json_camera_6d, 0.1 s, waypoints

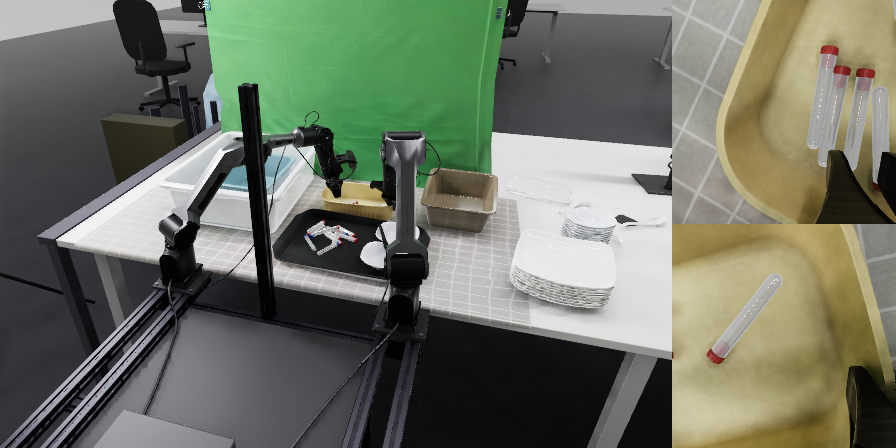R 183 -60 1532, 10 66 75, 89 28 -36, 8. L 3 -108 1593, 22 74 63, 20 60 -78, 23. Camera 774, 0 -87 -50
{"right": {"position": [0.183, -0.060, 1.532], "rotation": [0.445, -0.703, 0.555, 0.889, 0.276, -0.364], "gripper": 0.008}, "left": {"position": [0.003, -0.108, 1.593], "rotation": [0.954, -0.299, 0.013, 0.197, 0.597, -0.778], "gripper": 0.023}}

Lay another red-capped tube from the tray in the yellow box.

{"right": {"position": [0.183, -0.060, 1.533], "rotation": [0.439, -0.704, 0.558, 0.893, 0.273, -0.357], "gripper": 0.002}, "left": {"position": [-0.014, -0.107, 1.536], "rotation": [0.939, -0.337, 0.062, 0.260, 0.583, -0.770], "gripper": 0.024}}
